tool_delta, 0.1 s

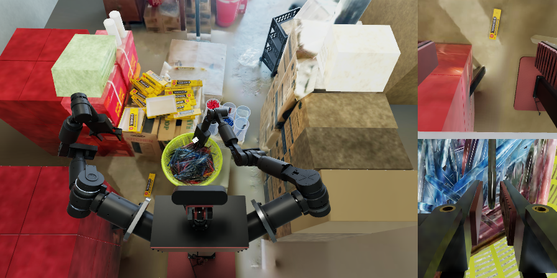R -56 1401 679, -25 96 -11, -60 -6 80, 16. L -483 1086 574, -1 100 4, 100 1 3, 86. Camera 1442, 2 88 47, 100 -2 0

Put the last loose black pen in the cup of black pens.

R498500502500499499501 L500500500500500500500
